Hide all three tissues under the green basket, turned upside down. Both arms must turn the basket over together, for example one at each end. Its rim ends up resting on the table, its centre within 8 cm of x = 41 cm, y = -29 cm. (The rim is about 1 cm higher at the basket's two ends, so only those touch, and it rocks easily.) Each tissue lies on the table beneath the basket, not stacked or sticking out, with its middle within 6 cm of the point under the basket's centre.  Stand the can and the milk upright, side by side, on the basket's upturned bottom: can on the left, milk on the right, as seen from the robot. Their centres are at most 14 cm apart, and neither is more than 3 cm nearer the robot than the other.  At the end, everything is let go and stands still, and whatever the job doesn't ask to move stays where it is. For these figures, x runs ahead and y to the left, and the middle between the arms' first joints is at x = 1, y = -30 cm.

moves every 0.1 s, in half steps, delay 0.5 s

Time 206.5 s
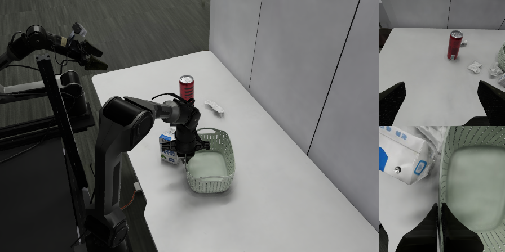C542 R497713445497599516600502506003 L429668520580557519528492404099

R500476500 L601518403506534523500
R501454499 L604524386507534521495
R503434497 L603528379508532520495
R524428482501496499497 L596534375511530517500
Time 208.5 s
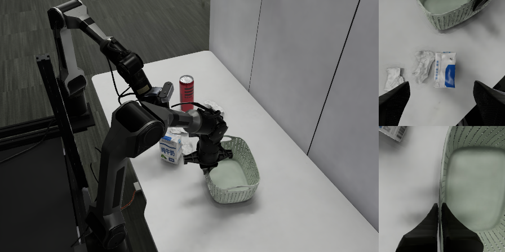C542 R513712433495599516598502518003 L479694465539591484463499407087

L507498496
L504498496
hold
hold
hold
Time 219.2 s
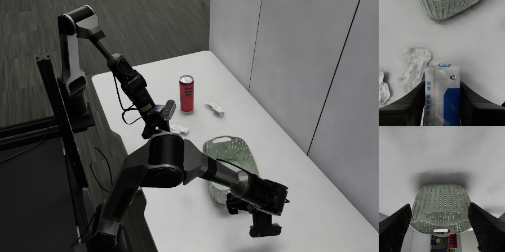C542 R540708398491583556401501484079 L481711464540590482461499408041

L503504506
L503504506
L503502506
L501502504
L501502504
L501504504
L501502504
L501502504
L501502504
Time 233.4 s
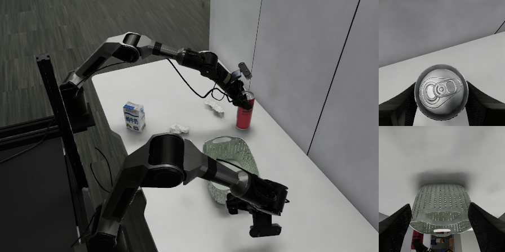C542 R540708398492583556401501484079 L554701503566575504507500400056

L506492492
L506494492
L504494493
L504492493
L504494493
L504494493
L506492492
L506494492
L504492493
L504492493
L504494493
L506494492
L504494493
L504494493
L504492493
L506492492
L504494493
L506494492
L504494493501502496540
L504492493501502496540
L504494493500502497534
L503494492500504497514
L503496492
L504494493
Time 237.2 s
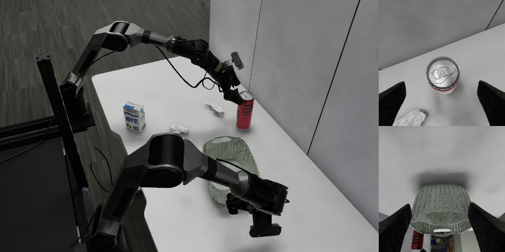C542 R540708398492583556401501484079 L544690505563578501494506400096

L466530554511568517489
L464530555510570516492
L463530551507566513489
L464528546506560511493
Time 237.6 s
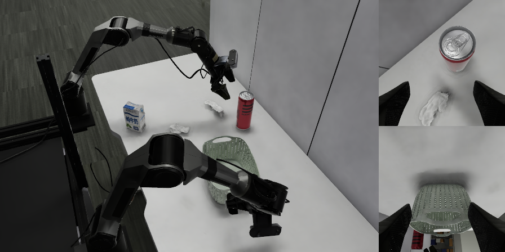C542 R540708398492583556401501484079 L537695515549587493462514408084

L469532534501550510500
L473536524499542507500
L482536510496528504500
L490534499496518501500
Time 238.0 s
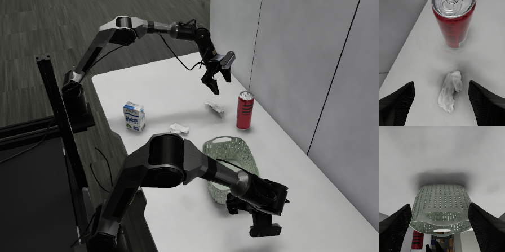C542 R540708398492583556401501484079 L531701526535592483431513429070

L496520493496508501500
L497510491497504500500
L499504493
L500500494
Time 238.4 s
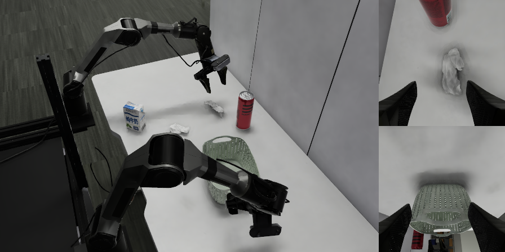C542 R540708398492583556401501484079 L527707533526594477416510447067

L501498493
L501496493
L501496493
L501496493
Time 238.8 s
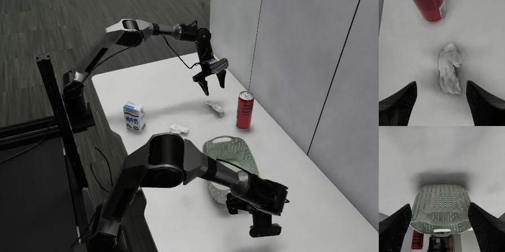C542 R540708398492583556401501484079 L526710532524594476415509449067

L501496493
L501496493
L501496496
L503496497
L501496499
L501496499
L501496499
L501496496
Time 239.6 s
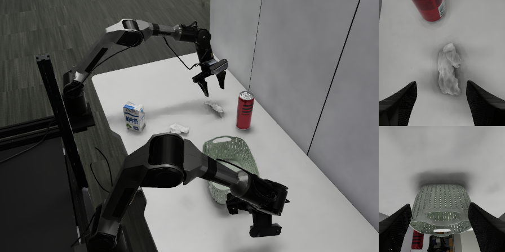C542 R540708398492583556401501484079 L526710532524594475415508449067

L501496496
L501496499
L501496499
L501496499
L501496499
L501496499
L501496499
L501496499
hold
L503510497499498499500
L503526494499496499500
L504546493500488500500
L504560493499484501500
L504570493499484501500
L501576493500488503500
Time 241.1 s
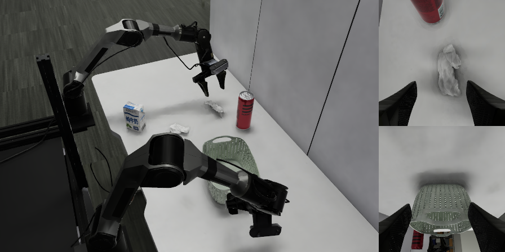C542 R540708398492583556401501484079 L526710532525594475415509449067

L500570494500492503500
L501562496
L500546497
L499536496
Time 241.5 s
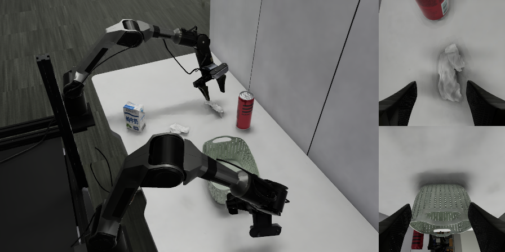C542 R540708398492583556401501484079 L527717531527593476418510444067

L497524497499500501495
L496518496499500501495
L496514496500500503492
L496514499500500503492
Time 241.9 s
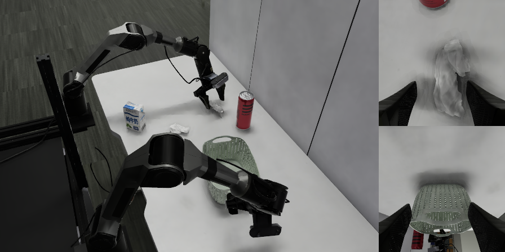C542 R540708398492583556401501484079 L527726531528593477420510441067

L494514497500500503492
L496514499500500503492
L496514499500500503492
L494514497500500503492
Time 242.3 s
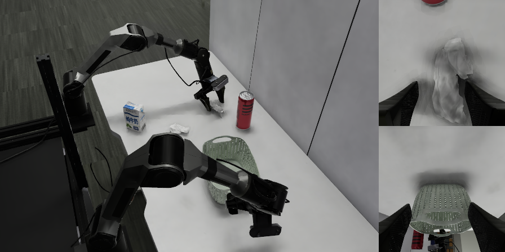C542 R540708398492583556401501484079 L527727531528593477420510440060

L496512499500500503492
L496512499500500503492
L496512499500500503492
L496512499500500503492
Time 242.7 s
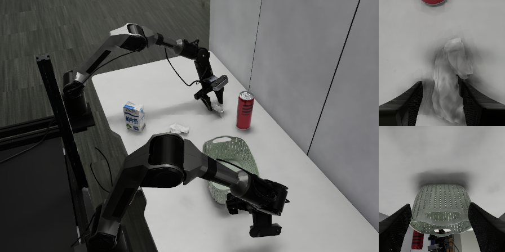C542 R540708398492583556401501484079 L527727531528593477420510440048

L494512497500502503492
L496512499500502503492
L496510499500500503492
L496510499500500503492
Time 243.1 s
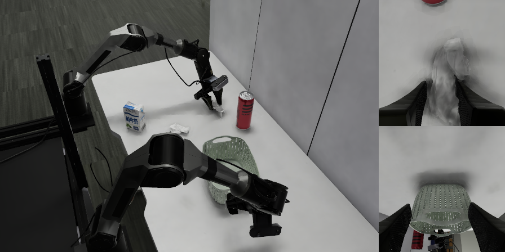C542 R540708398492583556401501484079 L527727531528593477420510440037

L496510499500500503492
L496510499500500503492
L496510499500500503492
L496510499500502503492
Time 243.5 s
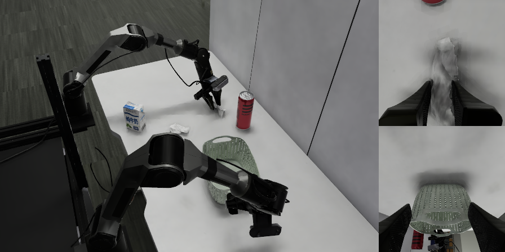C542 R540708398492583556401501484079 L527728531528593477420509440025

L496510499500502503495
L496510499500502503495
L496496499500500503506
L496484499
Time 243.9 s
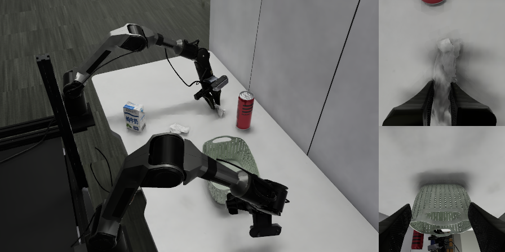C542 R540708398492583556401501484079 L527728531528593477420510440020

L494460494
L496436493501502501500
L490428462501512501500
L488430431501522499500
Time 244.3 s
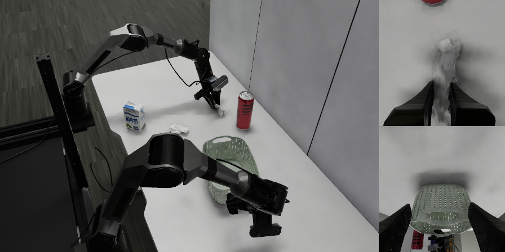C542 R540708398492583556401501484079 L527728531528593477420509440020

L479450397501532499500
L468470377501538501500
L465500385501536501500
L470518401500532500500
L483534440500520500500
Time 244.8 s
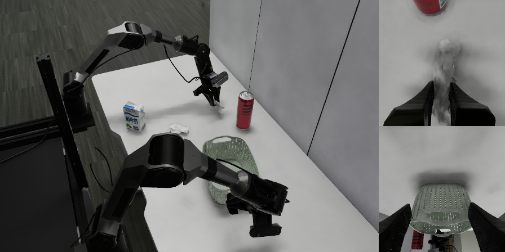C542 R540708398492583556401501484079 L527719526527593476418509444020

L496544473500510497500
L501540493
L500538500
L501522501
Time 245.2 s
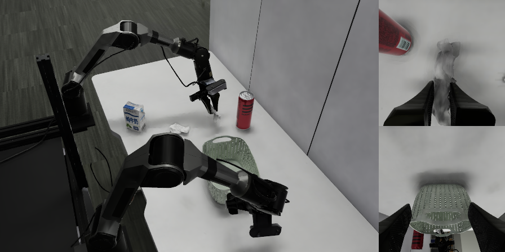C542 R540708398492583556401501484079 L521719507519594471408507462020

L501508501
hold
hold
hold
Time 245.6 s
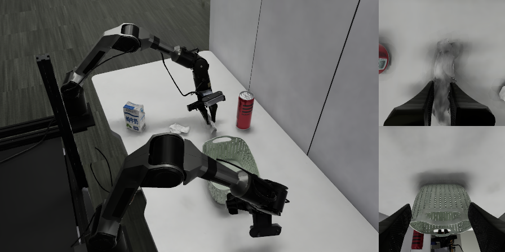C542 R540708398492583556401501484079 L520725503518594470406508466020

L500500503500498500526
L501498501500498500526
L501498501500500500516
hold
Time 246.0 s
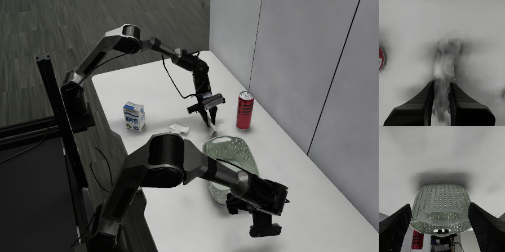C542 R540708398492583556401501484079 L521727503519594470406508466020

hold
hold
hold
L500480500
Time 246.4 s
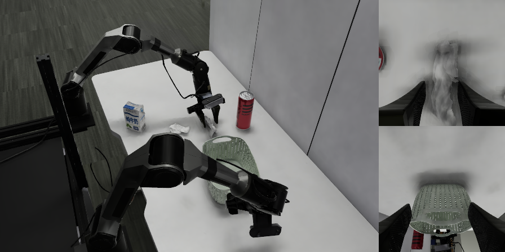C542 R540708398492583556401501484079 L521727503519594470406508466045

L500462500
L493434499500494500500
L484408498500488500500
L452412497500468503510
L421430494500452508510
L395454488497440511517
L390462488496432507512
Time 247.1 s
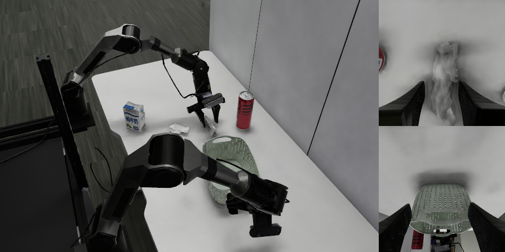C542 R540708398492583556401501484079 L520724503519593470406507465045

L394468492496434504517
L400470495496436501512
L419490495496448499513
L436508495494456497508
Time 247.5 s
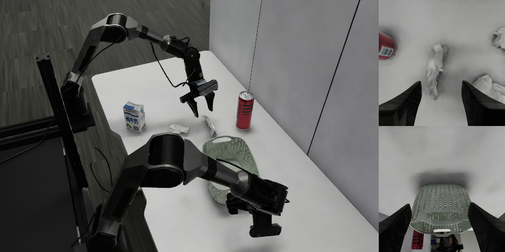C542 R540708398492583556401501484079 L512712502521594473414504449057

L468524496497474497500
L492530497500486497500
L504520499501496496500
L506512500
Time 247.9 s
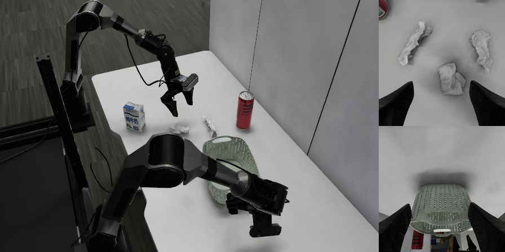C542 R540708398492583556401501484079 L491706500526594480441499419080

L500508500
L499506499
L499504499
L499504499
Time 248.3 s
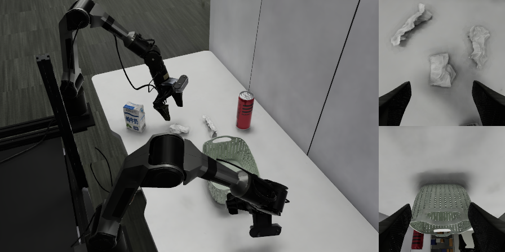C542 R540708398492583556401501484079 L488710499529594482451498413084

L499504499
L497504500
L499504499
L497506500
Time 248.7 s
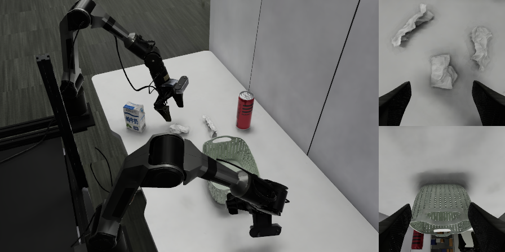C542 R540708398492583556401501484079 L488710499530594482451499413084

L499504499
L500504500
L500504500
L500504500
L499504499
L499504499
hold
L499504501
L499504501
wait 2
L503516497
L507528493501498499500
L513544487500496500500
L516554487500494500500
L513560490
L510562493
L506554494
L504546496
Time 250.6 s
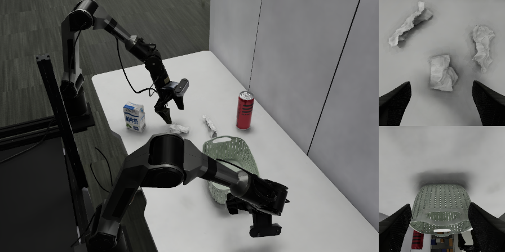C542 R540708398492583556401501484079 L489715498530594483451499413084

L504534496
L503524497
L501512499499498499460
L499512499500498500460
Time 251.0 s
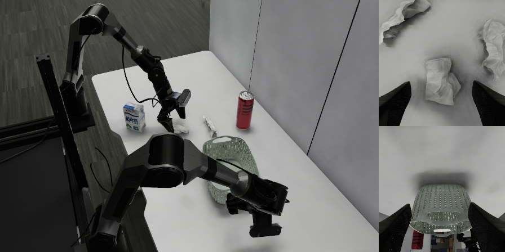C542 R540708398492583556401501484079 L490725497530594484453499412084

L496512501501498501460
L494512506500498503460
L494512506500500503460
L494512506501500504460
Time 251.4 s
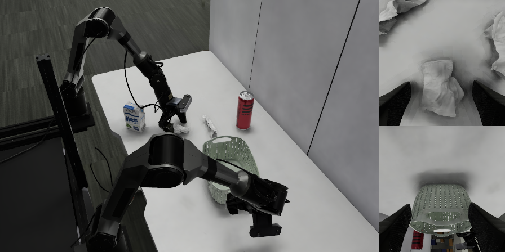C542 R540708398492583556401501484079 L491728496531593483453499411070

L493512507501498504460
L493512507
L494512506
L494512506
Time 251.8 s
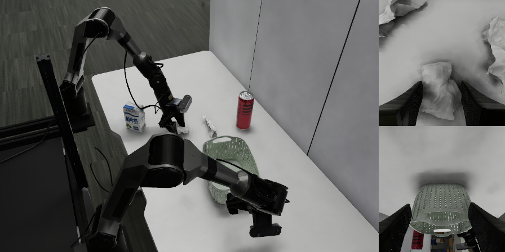C542 R540708398492583556401501484079 L491728495532593482453499412051

L494512506
L494512506
L493512504
L494512506
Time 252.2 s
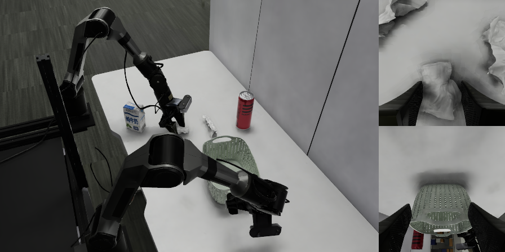C542 R540708398492583556401501484079 L491728495532593483454499411051

L494512506
L493498504
L494486503
L496462504
L497438503
L531430509
L564434516500496497490
L576468520500494497490
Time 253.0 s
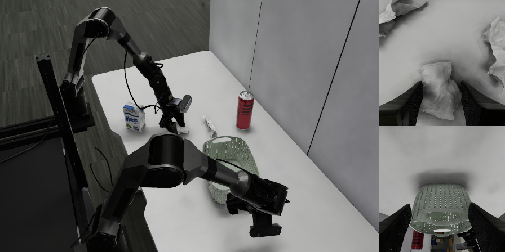C542 R540708398492583556401501484079 L491728496532593483455499411051

L573506520500494500490
L545540514
L521552510
L508542506
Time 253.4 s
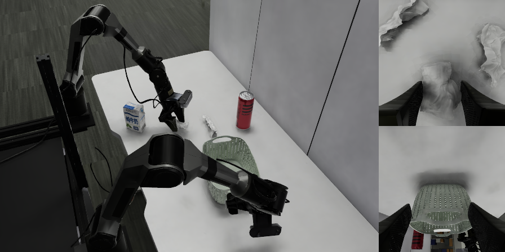C542 R540708398492583556401501484079 L494720496530594483453499411051

L511528503
L508514503
L506506503
L503500503
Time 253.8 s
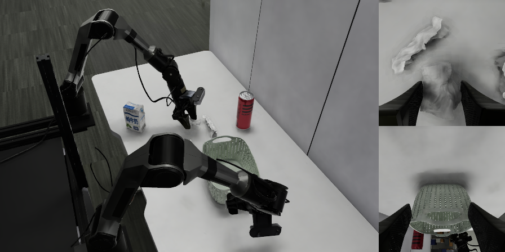C542 R540708398492583556401501484079 L502725499529594484455499411051

L501500504
L501500504
hold
hold
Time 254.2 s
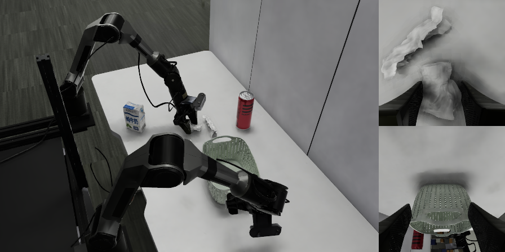C542 R540708398492583556401501484079 L503728499530594484455500411051

hold
hold
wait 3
L500500500501500499522
L500500500501500499522
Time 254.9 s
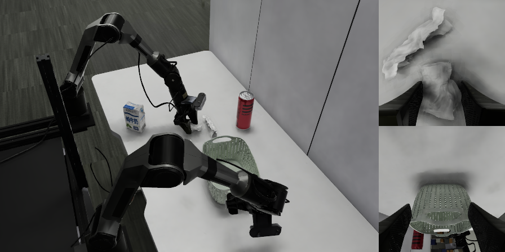C542 R540708398492583556401501484079 L503728499531594484456499410051

L500500500500500500518
hold
hold
hold
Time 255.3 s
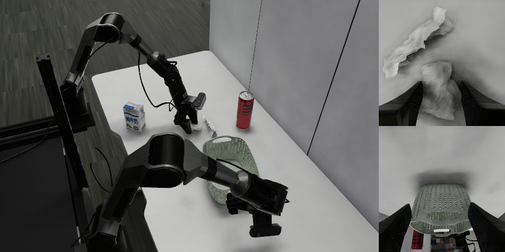C542 R540708398492583556401501484079 L504728499531594484456499410053

hold
L499482499
L499466499
L494438491
